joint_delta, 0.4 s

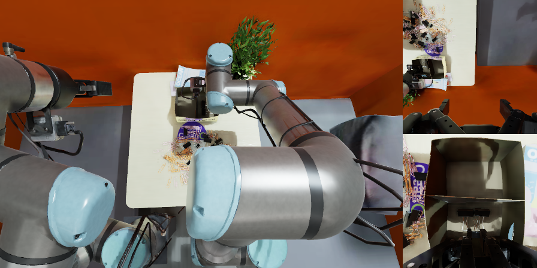R joints 88 -73 116 -132 -90 89, 516 -77 48, 0 0 -100, 100 -2 0, 18. L joints 72 -126 112 -102 -82 -15, 372 244 423, 47 -1 -88, 2 100 0, 88. Camera 109 -3 871, 31 -3 -95, -4 -100 2

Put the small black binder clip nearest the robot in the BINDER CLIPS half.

R501512505483500500511
